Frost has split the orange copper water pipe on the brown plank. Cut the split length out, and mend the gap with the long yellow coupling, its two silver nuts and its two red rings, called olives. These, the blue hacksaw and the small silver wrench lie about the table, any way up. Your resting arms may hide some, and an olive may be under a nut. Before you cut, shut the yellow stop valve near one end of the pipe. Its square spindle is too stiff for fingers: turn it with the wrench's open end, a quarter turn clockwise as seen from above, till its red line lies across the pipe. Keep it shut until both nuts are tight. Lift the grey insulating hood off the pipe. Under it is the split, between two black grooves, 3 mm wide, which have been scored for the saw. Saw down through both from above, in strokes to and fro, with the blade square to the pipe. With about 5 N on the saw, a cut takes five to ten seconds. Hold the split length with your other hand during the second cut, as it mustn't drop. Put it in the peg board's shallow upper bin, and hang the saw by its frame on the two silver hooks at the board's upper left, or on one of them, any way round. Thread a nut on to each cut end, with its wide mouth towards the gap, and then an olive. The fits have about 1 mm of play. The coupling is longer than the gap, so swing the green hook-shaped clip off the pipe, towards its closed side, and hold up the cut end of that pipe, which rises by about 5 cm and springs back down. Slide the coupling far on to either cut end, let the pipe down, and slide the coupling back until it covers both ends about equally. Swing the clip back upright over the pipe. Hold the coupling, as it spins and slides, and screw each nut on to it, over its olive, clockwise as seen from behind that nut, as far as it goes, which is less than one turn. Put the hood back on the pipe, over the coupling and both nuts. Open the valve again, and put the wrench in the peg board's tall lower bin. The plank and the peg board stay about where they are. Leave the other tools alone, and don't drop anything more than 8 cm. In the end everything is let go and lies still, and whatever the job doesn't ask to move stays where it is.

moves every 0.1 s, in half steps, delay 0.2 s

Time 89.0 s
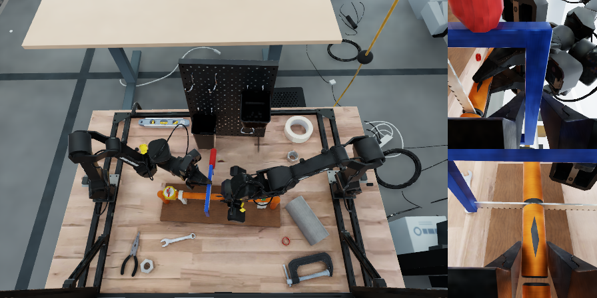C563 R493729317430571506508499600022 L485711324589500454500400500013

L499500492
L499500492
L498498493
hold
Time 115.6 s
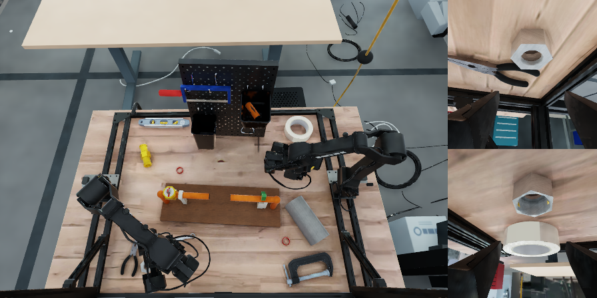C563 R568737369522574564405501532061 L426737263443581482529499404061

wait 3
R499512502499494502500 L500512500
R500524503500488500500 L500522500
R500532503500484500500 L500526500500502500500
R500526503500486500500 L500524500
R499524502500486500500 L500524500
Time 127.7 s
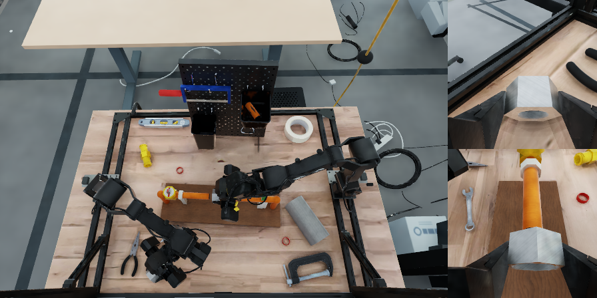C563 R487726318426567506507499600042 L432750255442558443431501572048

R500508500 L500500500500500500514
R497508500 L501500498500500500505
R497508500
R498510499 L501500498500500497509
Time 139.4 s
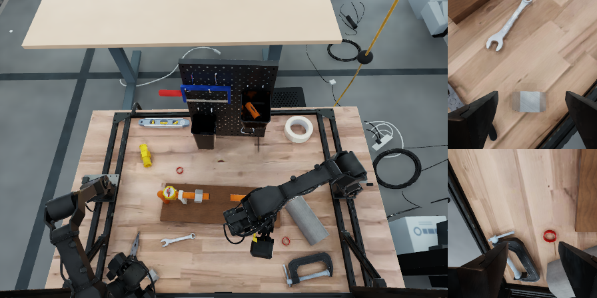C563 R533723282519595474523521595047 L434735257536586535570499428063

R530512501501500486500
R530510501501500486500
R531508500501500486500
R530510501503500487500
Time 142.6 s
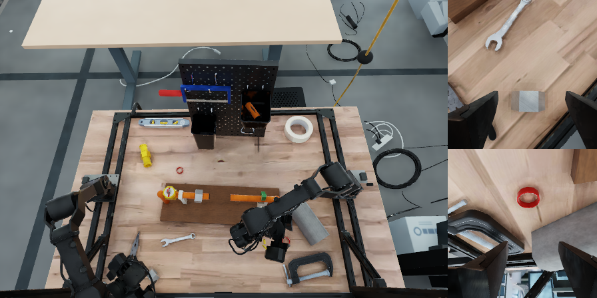C563 R553738283558580485527499596047 L434735257536586535570499428063

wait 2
R500512497 L500512500
R501524496 L500524500
R501530496 L497532503
R501530496 L497532500
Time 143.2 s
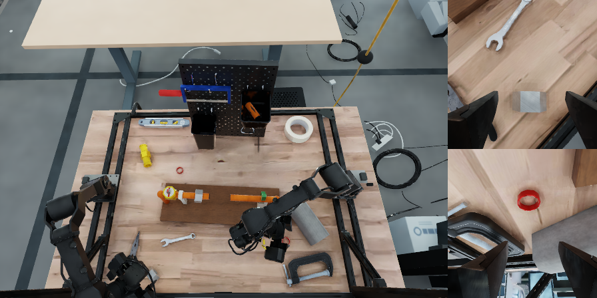C563 R553740283558580485527499596047 L434736257536586535570500428063

R500526497 L497526500
R501520498 L498520499500502500500
R501514498 L500516500
R500520500 L498522499
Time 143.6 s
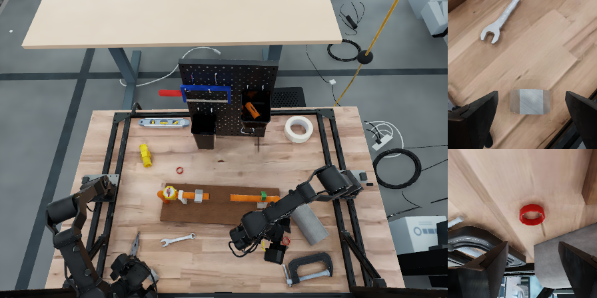C563 R553745282558580485527499596047 L434742257536586535570499428063

R500528500 L500528500
R500530500 L500530500
R503528500 L502526501
R502526501 L499524502
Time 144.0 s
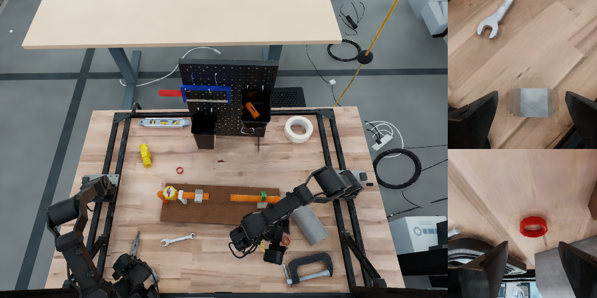C563 R553750282558580485526499596047 L434746257536586535569500428063

R500514500 L499520502
R500504500 L500516500
L500508500
hold
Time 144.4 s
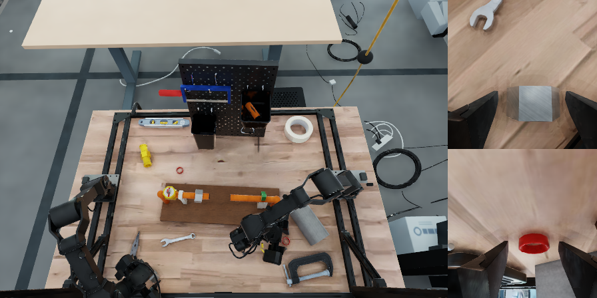C563 R553753282558580485527499596047 L434751257537587534569499428063

hold
hold
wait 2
R502500501501500498469
R502500501501500498469
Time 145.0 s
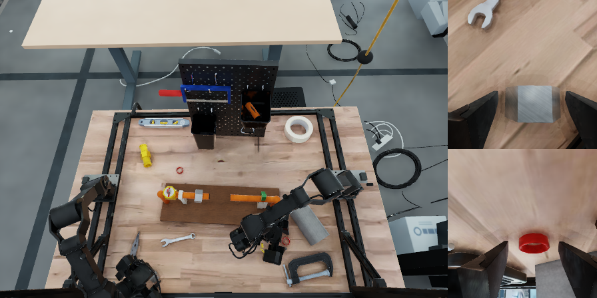C563 R553753282558580485527499596047 L434751257537587534569499428063

R500500500500500500480
R500502500500500500489
R500502500500500500489
R500502500500500500489
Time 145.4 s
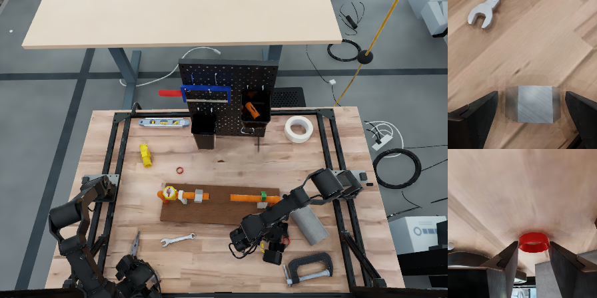C563 R553753282559580485527499596028 L434751257537587534569499428063

L499502502500500500466
L500500500500500500466
L500500500500500500477
L501500498500500500482
L500498500500500500482
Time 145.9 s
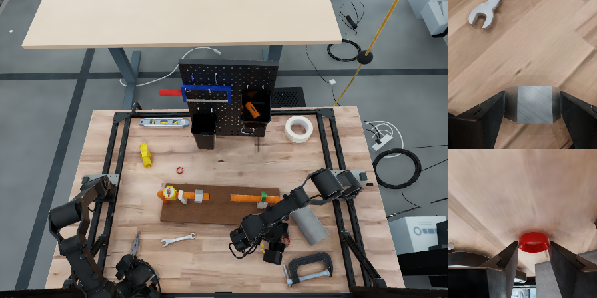C563 R553753282559580485527499596028 L434751257536586535569500428048

L501498498498500499482
R500496500
R500490500
R500464500 L498472499
R500442500 L500448503
R497458500 L500454500
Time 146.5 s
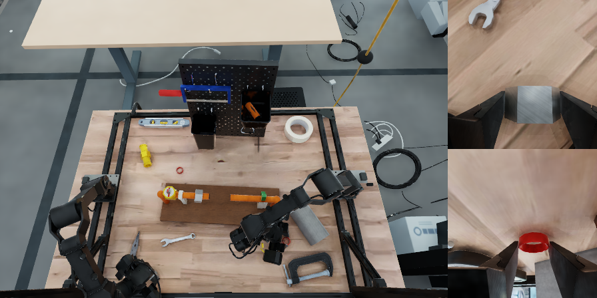C563 R554752282559579485527498596028 L434751257537586534569499428048

R500486500 L500478500
L500490500
L501492498
L500496497
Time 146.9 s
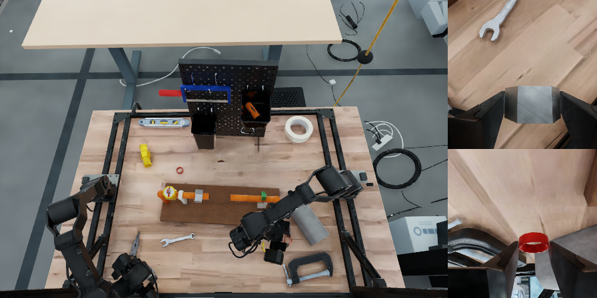C563 R554746282559579485527499596028 L434744257537586535569500428048

hold
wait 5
R499460502497492513490 L524478525499504504490
R497420503494484526490 L549456551499506507490
R493412515496484533490 L555452559499506507490
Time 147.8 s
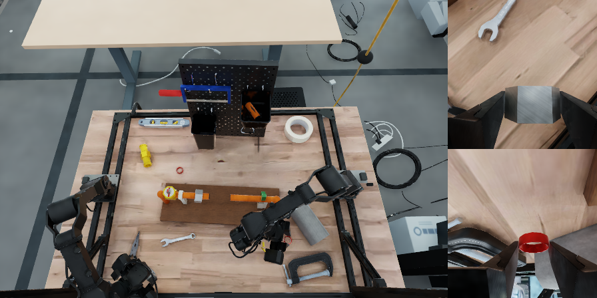C563 R554744282558580485526499596028 L434743258537587534569499427048

R490428525499486533490 L545460550499506504490
R488446534502490533490 L537466541499506504490
R485458537503490534490 L535470536499506504490
R485468537503492534490 L529472531
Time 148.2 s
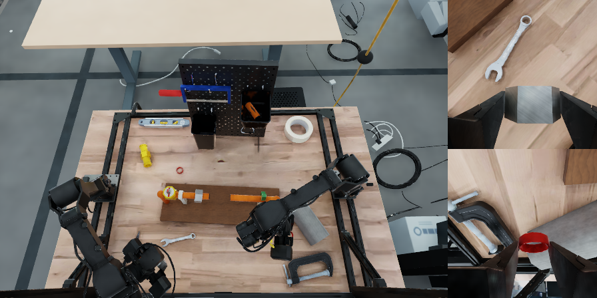C563 R552729285541590488516505599028 L444734268534588532566501425048

R483472533502492533490 L527476527497504503490
R486474533502494533490 L524478528
R486474533503494534490 L525478526499502502490
R485474531504496537490 L525476526500504503490
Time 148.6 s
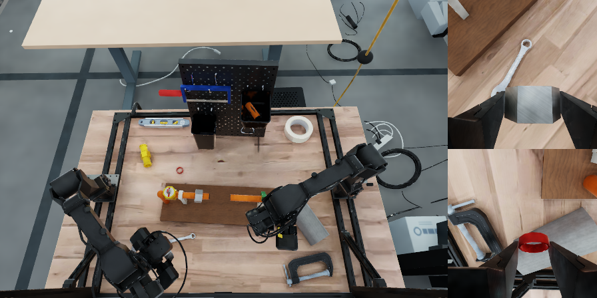C563 R549722292520598492508506599028 L450728274533590530564502423048

R485474531504496539490 L525476526
R486476527504496537490 L521480525500504503490
R488478524503498531490 L519482518
R491480521501498530490 L517484517499502502490
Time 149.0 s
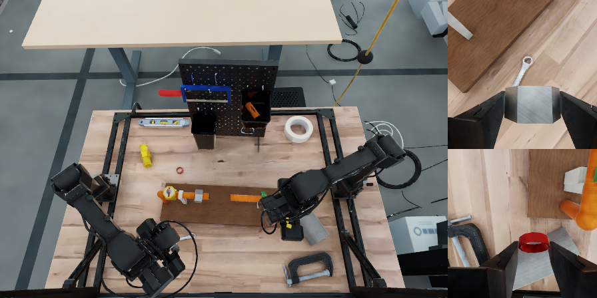C563 R546717299495600494503506600028 L455724279532590529562503422048

R491482521503498531490 L517484517
R489482522503500531490 L516486518499502502490
R489482522503502531490 L516486518499504502490
R491482521503500531490 L517486517
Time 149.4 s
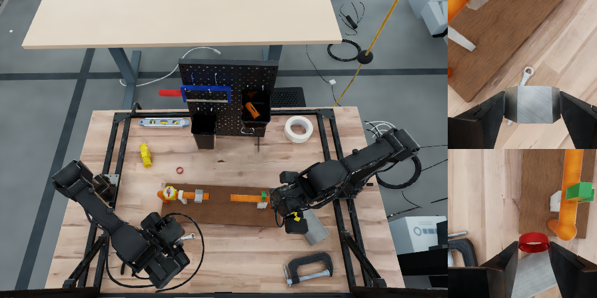C563 R544713303474596496501504600028 L459720283531591528561503421048

R489480522503502534490 L518486520499502502490
R489480520503502534490 L517484517
R489480522503504534490 L514484517500502503490
R489480522503504534490 L517484517499504502490
